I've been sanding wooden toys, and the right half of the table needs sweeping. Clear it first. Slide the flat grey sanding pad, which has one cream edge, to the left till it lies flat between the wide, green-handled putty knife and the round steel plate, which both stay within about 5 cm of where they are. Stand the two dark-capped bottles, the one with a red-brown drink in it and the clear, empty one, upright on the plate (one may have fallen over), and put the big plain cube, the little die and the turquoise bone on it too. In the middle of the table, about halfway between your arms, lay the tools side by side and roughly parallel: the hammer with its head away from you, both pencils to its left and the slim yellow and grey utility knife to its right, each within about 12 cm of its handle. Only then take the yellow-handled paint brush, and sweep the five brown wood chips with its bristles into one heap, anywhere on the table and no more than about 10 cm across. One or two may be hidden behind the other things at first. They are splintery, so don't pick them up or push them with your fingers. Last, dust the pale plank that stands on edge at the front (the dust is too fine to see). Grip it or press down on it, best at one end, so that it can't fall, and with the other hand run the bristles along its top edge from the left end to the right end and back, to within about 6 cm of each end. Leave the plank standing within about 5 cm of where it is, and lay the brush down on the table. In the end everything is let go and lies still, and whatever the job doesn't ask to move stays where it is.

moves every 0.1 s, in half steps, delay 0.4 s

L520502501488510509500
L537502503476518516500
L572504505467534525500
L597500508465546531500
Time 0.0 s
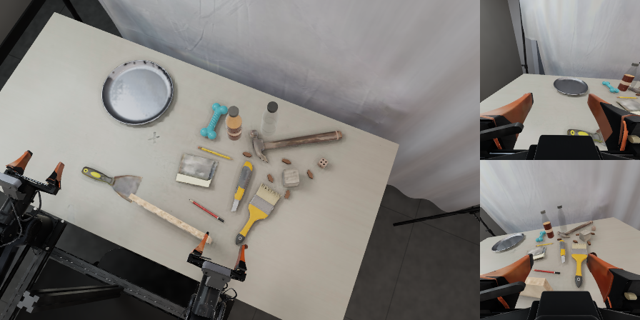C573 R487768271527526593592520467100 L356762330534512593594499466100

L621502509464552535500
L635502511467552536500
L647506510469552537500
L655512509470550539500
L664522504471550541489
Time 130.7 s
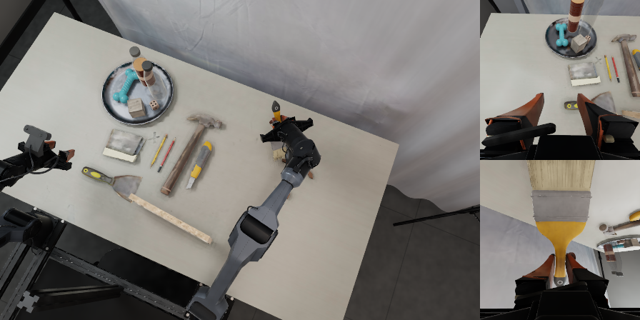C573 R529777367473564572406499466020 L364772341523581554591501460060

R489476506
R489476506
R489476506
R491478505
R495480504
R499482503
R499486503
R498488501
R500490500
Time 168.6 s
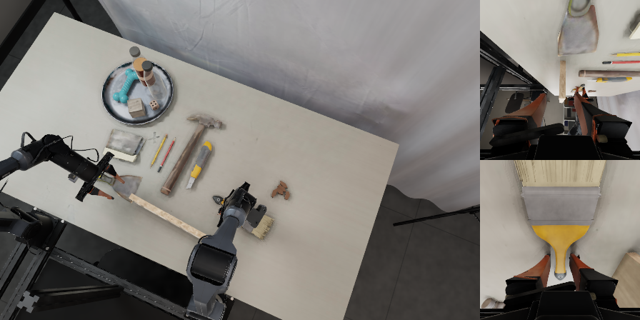C573 R490810302483598510447499415036 L404784309565565461550502587050

R500476500 L505470507501498491500
R502452499 L506470504501500491500
R503416497 L505470507501498491500
R503388492498500501500 L505470507501498491500
R505384492 L505470507501498491500
R508392493 L505470507501498491500
R509412495 L507470506501500491500
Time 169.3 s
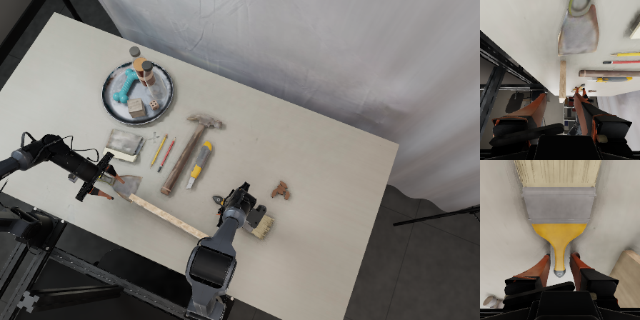C573 R490805302482598511447500415036 L404784309565565461550502587050

R509426495499500496500 L506474504500500494500
R507452495 L505482502
R507472495 L503486503
R505484496 L503488503
R506486498 L503488503
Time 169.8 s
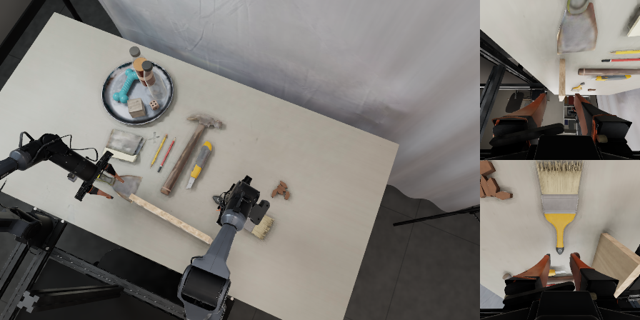C573 R491786302481598510447499415036 L404782310566564461550500586050

R506486498 L503488503
R506486498 L503488503
R506486498 L503488503
R504486499 L503490501
R504490499 L503492501
R503494501 L503496501
R503496501 L503496501
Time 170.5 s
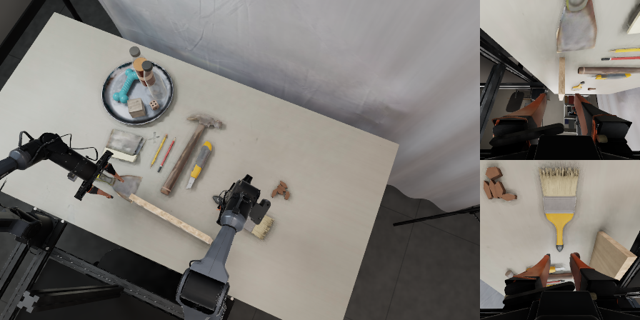C573 R491784301482598510447499415036 L404781310566564461550500587050

R502496499
hold
hold
hold
hold
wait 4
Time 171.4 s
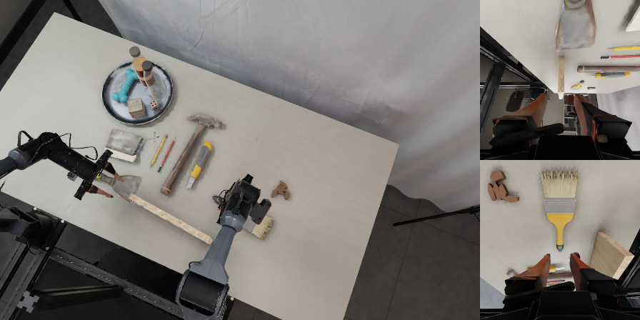C573 R491783301483598510447499415036 L404780310567563461550500587050

hold
hold
hold
hold
hold
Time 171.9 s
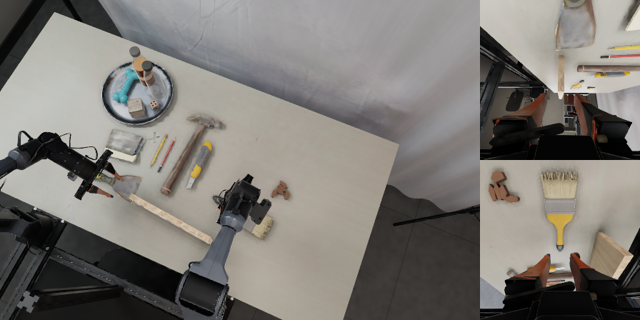C573 R492783301483598510447499415036 L404780310567563461550500587050

done
